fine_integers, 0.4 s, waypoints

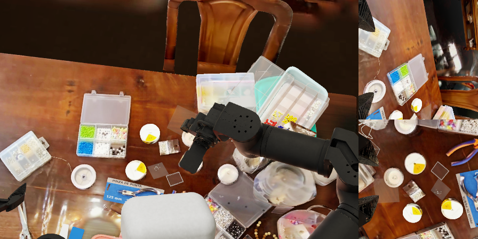R 449 -34 186, 19 19 -96, 36 90 24, 48. L 265 449 221, 75 -30 -59, -36 -93 2, 92. Camera -29 -44 1565, 35 4 -93, 12 -99 0
44902,-3376,18633,5738,29180,3317,4814,26500,44914,22052,26016,-4805,13248,9236

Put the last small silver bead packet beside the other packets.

52390,-16169,21724,16735,25322,3949,4762,26500,44915,22051,26016,-4805,13248,9240
